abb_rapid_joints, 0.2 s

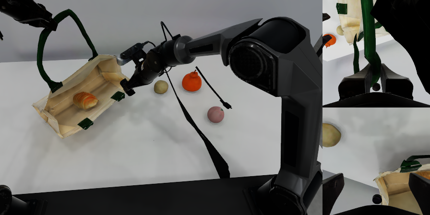R joints 34 119 -77 -1 18 -2, 398 21 160, 49 34 -80, -64 77 -6, 99. L joints -3 88 -84 -19 56 33, 406 237 370, 56 -30 -77, 47 88 0, 14. Camera -119 -32 623, 65 -3 -76, -6 -100 0
T_ROB_R: MoveAbsJ [33.6,118.8,-77.0,-1.4,18.2,-1.7], vmax, fine, tool0;
T_ROB_R: g_MoveTo 99.2;
T_ROB_L: MoveAbsJ [-3.1,87.8,-84.4,-18.5,55.6,32.5], vmax, fine, tool0;
T_ROB_L: g_MoveTo 14.0;

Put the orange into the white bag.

T_ROB_R: MoveAbsJ [25.0,118.4,-79.1,0.6,28.2,-3.5], vmax, fine, tool0;
T_ROB_L: g_MoveTo 0.0;
